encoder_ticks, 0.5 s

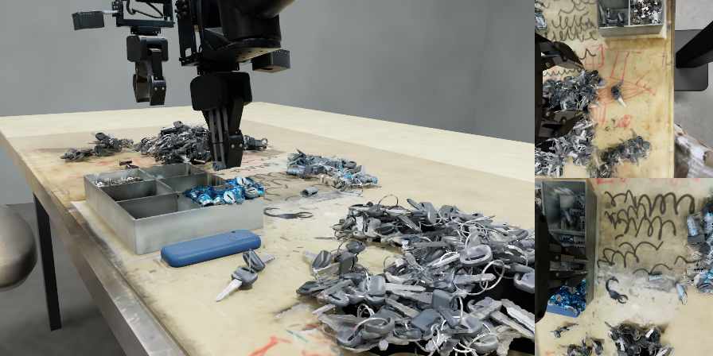R joints -67 -21 96 -95 -153 18 -90, 342 -23 76, -1 -20 -98, 11 -97 20, 12. L joints -105 67 -128 -113 -28 -40 -57, 341 282 136, 0 -1 -100, 1 100 -1, 69. Camera 6 -637 226, 54 81 -25, 83 -55 1
1286,1808,3136,964,304,2258,1026,12,848,2812,597,768,1731,1589,1402,69

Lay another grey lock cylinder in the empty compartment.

1246,1831,3208,915,280,2119,1036,0,848,2812,597,768,1731,1589,1402,70
